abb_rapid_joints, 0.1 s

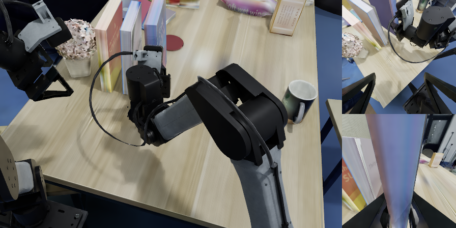R joints 55 123 64 52 47 0, 404 112 142, 99 14 -8, 15 -99 8, 30. L joints 34 58 67 -86 38 69, 190 253 245, 49 -42 -76, -64 -77 0, 98. Camera -230 -61 696, 66 12 -75, 26 -96 8
T_ROB_R: MoveAbsJ [54.9,123.1,63.8,52.2,46.7,0.4], vmax, fine, tool0;
T_ROB_R: g_MoveTo 29.9;
T_ROB_L: MoveAbsJ [33.5,58.1,67.4,-86.2,38.1,68.9], vmax, fine, tool0;
T_ROB_L: g_MoveTo 97.8;

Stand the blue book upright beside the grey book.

T_ROB_R: MoveAbsJ [53.8,131.4,72.5,59.6,39.6,0.4], vmax, fine, tool0;
T_ROB_R: g_MoveTo 0.0;
T_ROB_L: g_MoveTo 97.9;
